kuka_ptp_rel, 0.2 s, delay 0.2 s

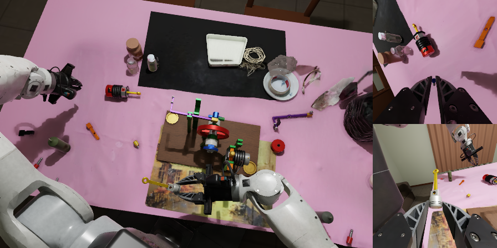R joints -28 -38 -5 -107 57 -1 55, 196 42 169, -50 83 -26, 86 44 -25, 28. L joints -66 -41 136 -96 -25 -22 4, 313 563 127, 42 0 -91, -91 7 -42, 8. Camera 152 -5 960, 28 17 -95, 53 -85 0

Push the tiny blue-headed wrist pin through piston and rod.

R: GRIP(0.0)
L: PTP_REL {A1 -5.91, A2 -0.96, A3 -2.04, A4 -1.92, A5 -2.44, A6 -3.33, A7 -7.28}
L: GRIP(0.0)
